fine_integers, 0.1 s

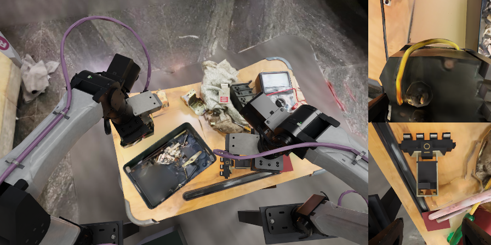R 173 -184 137, 2 4 -100, 98 -18 1, 53. L 295 143 127, 5 -11 -99, -88 -47 1, 78. Camera 53 21 798, 33 -3 -95, -9 -100 0
17259,-18356,13717,-23944,-20061,-557,5313,29459,14347,12700,26285,-15854,1491,7810

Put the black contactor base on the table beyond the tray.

17259,-18356,13717,-23936,-20061,-556,5444,32662,14892,13662,25147,-17151,2103,6794
